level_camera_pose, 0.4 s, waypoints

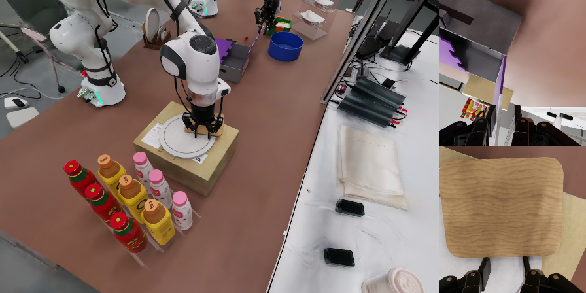R -23 675 545, 0 100 0, 99 0 -11, 45. L 272 657 1277, -29 49 -82, 93 33 -13, 23. Camera 841, 5 80 59, 100 -6 0
R494669386500600500599500489045 L568664569471549418593533487023

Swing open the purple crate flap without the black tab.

R494669385500600500599500489045 L574670565469547417581558503026
